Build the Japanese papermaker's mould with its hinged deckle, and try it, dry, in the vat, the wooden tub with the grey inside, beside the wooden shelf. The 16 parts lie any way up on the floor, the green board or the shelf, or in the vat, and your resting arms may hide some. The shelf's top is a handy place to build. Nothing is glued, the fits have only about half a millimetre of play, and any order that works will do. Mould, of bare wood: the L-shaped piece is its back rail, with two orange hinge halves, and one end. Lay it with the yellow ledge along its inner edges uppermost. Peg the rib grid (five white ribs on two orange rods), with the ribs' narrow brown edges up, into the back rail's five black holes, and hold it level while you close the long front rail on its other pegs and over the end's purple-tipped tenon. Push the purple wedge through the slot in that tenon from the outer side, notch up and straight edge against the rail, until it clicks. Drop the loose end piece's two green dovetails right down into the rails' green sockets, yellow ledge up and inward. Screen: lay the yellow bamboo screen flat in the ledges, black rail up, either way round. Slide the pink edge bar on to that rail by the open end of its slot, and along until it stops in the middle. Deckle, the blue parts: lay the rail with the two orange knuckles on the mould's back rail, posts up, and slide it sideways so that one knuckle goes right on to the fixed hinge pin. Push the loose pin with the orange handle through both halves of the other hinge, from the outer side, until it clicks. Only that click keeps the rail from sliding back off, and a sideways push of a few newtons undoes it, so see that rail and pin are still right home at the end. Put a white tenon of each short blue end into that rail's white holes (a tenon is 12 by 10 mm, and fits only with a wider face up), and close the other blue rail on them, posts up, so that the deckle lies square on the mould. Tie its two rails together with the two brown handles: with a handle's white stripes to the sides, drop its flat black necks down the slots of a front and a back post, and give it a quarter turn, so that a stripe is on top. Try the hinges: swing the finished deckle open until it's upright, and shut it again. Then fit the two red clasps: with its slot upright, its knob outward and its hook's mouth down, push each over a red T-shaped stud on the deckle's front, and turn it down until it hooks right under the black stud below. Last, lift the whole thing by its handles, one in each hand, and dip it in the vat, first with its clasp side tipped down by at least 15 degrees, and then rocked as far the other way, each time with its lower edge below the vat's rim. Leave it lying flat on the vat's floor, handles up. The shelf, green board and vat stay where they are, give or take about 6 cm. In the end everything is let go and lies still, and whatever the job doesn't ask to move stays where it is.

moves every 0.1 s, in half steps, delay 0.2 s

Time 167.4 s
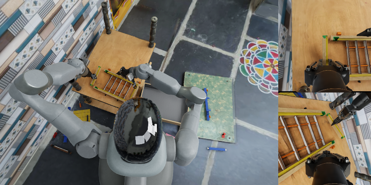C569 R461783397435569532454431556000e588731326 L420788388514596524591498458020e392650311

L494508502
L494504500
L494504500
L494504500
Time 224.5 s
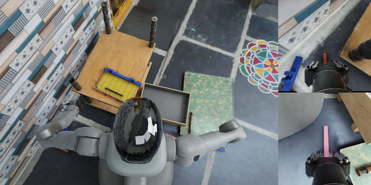C569 R592881283453586521541500591028e633726277 L365882361488590541596500528016e373743272

R504500500500500500483 L500500500500500500489
R504500498500500500483 L500500500500500500489
R504500498500500500482 L500500500500500500489
R502500498
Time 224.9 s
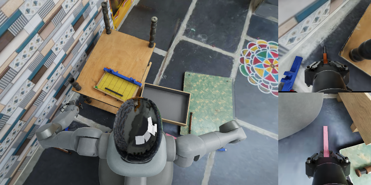C569 R593881283454586521541500591018e633725276 L365882361488590542596500528012e372742272

R504500498
R504500498
R502500498
R502500496
R502500498
R502500498
R502500498
R502500498
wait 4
R502476498 L500476500
R502450498 L500452500
R489424519502506502490 L496434476500512500490
R476408532504510506490 L499434446498524500490
R466416540507512510490e524438430 L502452436496526500490
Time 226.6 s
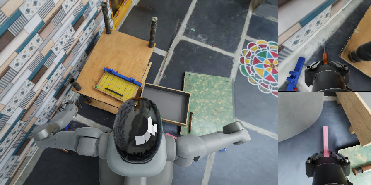C569 R593873284454586521542500591018e636718271 L364874359489590542597501525012e369735271

R468434536507512510490e516458437 L517468445496524498490
R469440544509510509490 L519476445496524498490
R480460531504506506490 L510484465496516498490
R476462530504504506490 L516484475498516498490
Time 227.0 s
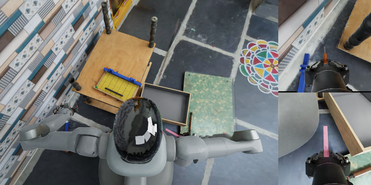C569 R587860290451583527547499588018e640708262 L364866349495591542600501510012e363721269

R466452534506504508490 L527474476500522498490
R458444539507504510490 L530470470498524496490
R474462526504502506490 L523480481498516496490
R462452536505502508490 L531470482500522498490
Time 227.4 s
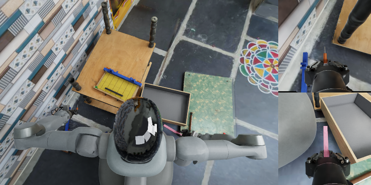C569 R580850297447579531550499586018e641704255 L368860342503591541600500494012e361711270

R441434548507502510490 L549454479500532496490
R424424565507504512490 L558442474500538496490
R420430563503502510490 L560440474502538496490
R418432567500500506490 L562438472500538496490
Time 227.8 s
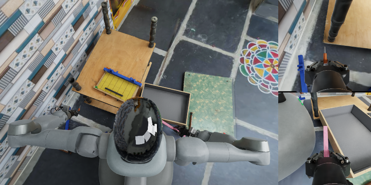C569 R572841303444576534551499586018e641701251 L374853340511591540597499477012e360702272

R416430567500500506490 L562436472500538496490
R416424565500498506490 L563432478502536496490
R418422561 L565430476502536496490
R420416559500498504490 L567426480502538496490e524420535
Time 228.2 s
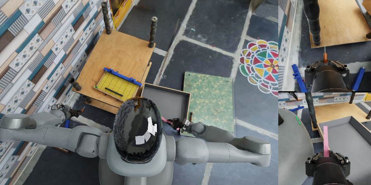C569 R558828316442574534553502585018e641700250 L385840335523590536587498451012e361686276

R421414555 L567426480502538496490e528420534
R425408551502496504490e499508514 L569424482504538498490
R427404547502494504490e499510516 L569422480504536498490
R431398546502496504490 L573420479504536498490
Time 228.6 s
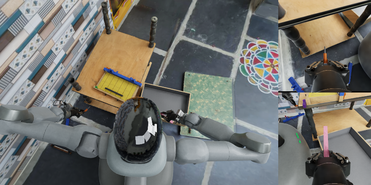C569 R543813326441574532553505585018e641700254 L397824332534589530570498429012e366670282

R431398543504496502490 L573418481504538500490
R430400537504494502490 L575416483506538500490
R426400533504492500490 L575412487508536499490
R418412529501490492490 L572414493510536497490
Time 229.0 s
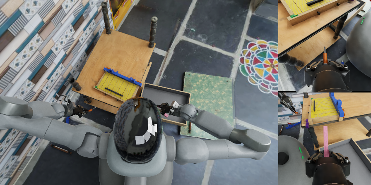C569 R531794334440574531551506586018e640701260 L411808328541588523548501412013e374654285

R405422524499486486490 L570416502512536495490
R412448506499486480490 L557434520514528497490
R425472493499488478490 L548450537514522497490
R444498475494488474490 L543456539514522495490
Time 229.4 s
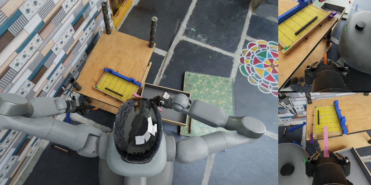C569 R513777340445579527548504588018e635696281 L426790329548586519522509403013e383641282

R463520484497492482490e432424597 L539464548516520497490
R480534495499494490490e450456561 L536470558516516497490
R492544495497498492490 L538472562518516497490
R494526500 L521484539512510499490
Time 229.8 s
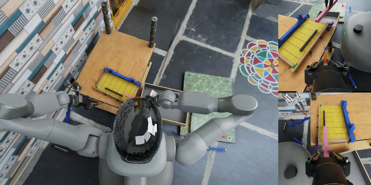C569 R505778337453585522544501590018e624683301 L433783337552583520510517402013e384640281

R496512498 L521484539512510499490e484518497
Re477454512 L527480552516514499490e478526499
Re473440512 L530472562520516497490
R506506500 L520476561520518499490
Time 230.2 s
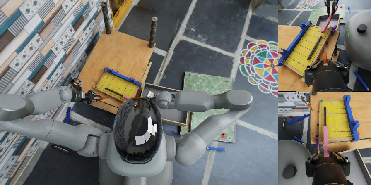C569 R504782337454586522544501590018e620680306 L440778348556579523500528404013e381644281

R504504498 L514480557520520501490
Re478460505 L507486548518516503490
Re470450508 L505492540516512503490
R504506500 L504496534514512501490
